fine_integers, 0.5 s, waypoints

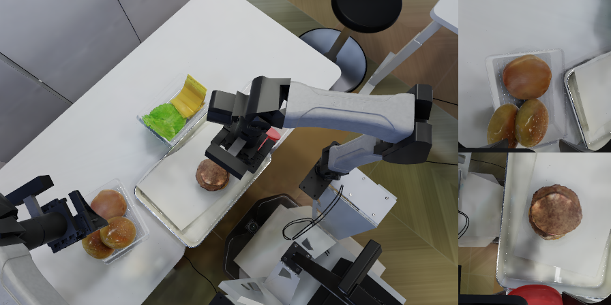R 230 -162 130, -2 28 -96, 100 8 1, 72. L 382 252 128, 5 -27 -96, -39 -89 23, 66. Camera 153 5 765, 15 -18 -97, -77 -64 0
23022,-16242,13017,-19807,-21504,-2915,7166,38198,25199,12804,28250,-5607,1495,6578

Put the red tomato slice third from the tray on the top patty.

25692,-4594,11659,-23003,-22171,-667,6874,38520,24750,12453,28074,-5858,1471,6574
